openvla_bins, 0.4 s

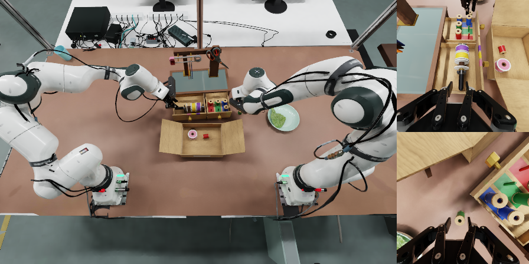R 277 -141 1109, 3 37 93, -76 -60 26, 50. L -139 -174 1066, 46 29 84, 7 93 -37, 38. Camera 1027, -1 -37 -93

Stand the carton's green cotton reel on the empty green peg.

128 128 129 128 128 128 143 128 128 128 128 128 128 110
